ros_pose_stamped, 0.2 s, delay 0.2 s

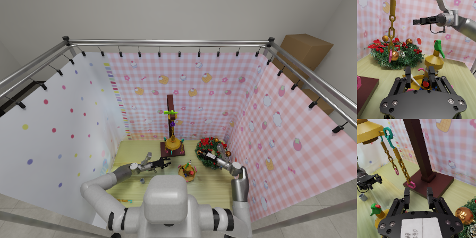R 441 -209 231, 58 81 -10, 76 -58 -28, 30. L 399 38 166, 20 -97 13, -97 -18 17, 30. Camera -113 -31 1173, 69 0 -72, 0 -100 1
right_pose: {position: {x: 0.4413, y: -0.2085, z: 0.2313}, orientation: {x: -0.702, y: -0.242, z: -0.544, w: 0.389}}
right_gripper: {position: 0.0296}
left_pose: {position: {x: 0.3989, y: 0.0379, z: 0.1658}, orientation: {x: 0.547, y: -0.371, z: 0.538, w: 0.523}}
left_gripper: {position: 0.0300}

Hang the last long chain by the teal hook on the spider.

right_pose: {position: {x: 0.4414, y: -0.2083, z: 0.2313}, orientation: {x: -0.702, y: -0.242, z: -0.544, w: 0.390}}
right_gripper: {position: 0.0307}
left_pose: {position: {x: 0.3926, y: 0.0448, z: 0.1569}, orientation: {x: 0.543, y: -0.375, z: 0.527, w: 0.536}}
left_gripper: {position: 0.0305}
